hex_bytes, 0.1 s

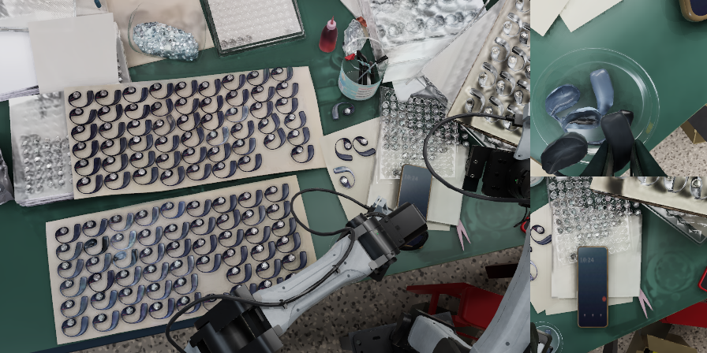R 370 740 252, 9 88 46, 98 0 -18, 98. L 187 991 158, 10 99 9, 85 -4 -53, 13. Camera 1049, 0 95 31, 100 0 0

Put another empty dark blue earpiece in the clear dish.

8008008008008008000007F181A8368037FA814F05
